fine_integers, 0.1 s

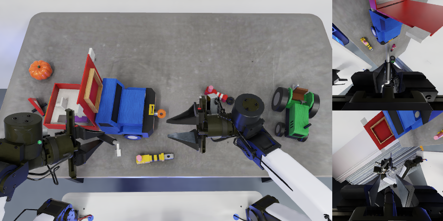R 202 -24 289, -3 100 -7, -56 -8 -83, 40. L 191 156 262, 43 -67 -61, 78 -7 62, 17. Camera 9 -5 835, 41 -1 -91, -1 -100 1
20207,-2398,28905,-16011,4640,4728,4045,19146,15588,26177,18197,12876,-507,1732

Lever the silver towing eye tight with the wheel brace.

19422,-2187,30622,-15398,5395,5197,4011,19218,13324,27786,17282,12418,-344,0
